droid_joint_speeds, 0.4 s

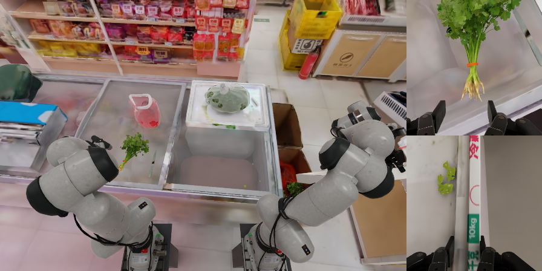R joints -61 30 21 -93 -71 80 51, 247 -889 366, -83 -45 -34, -41 5 91, 37. L joints 43 -1 -7 -149 -30 151 91, 385 550 169, 23 -13 -97, -50 -87 0, 61. Camera -151 -2 1255, 55 1 -83, 0 -100 -1

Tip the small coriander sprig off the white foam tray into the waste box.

[-0.21, -0.34, -0.15, -0.39, 0.34, 0.49, 0.06, 1.00, 0.00, 0.00, 0.00, 0.00, 0.00, 0.00, 0.00, 0.31]
